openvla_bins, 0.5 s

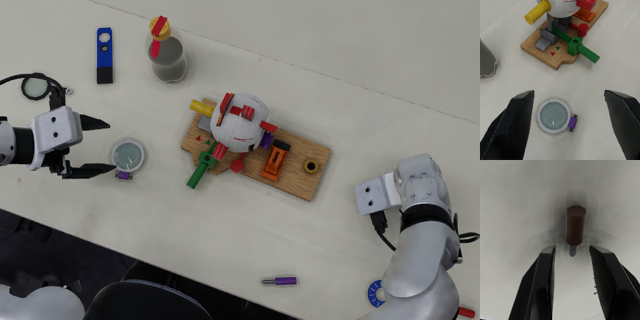R 279 55 942, 26 21 94, -19 -94 26, 25. L -192 -18 844, 80 1 60, 19 94 -27, 56. Camera 941, 0 -26 -97

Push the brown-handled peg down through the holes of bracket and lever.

128 129 131 128 128 129 46 128 128 128 128 128 128 179
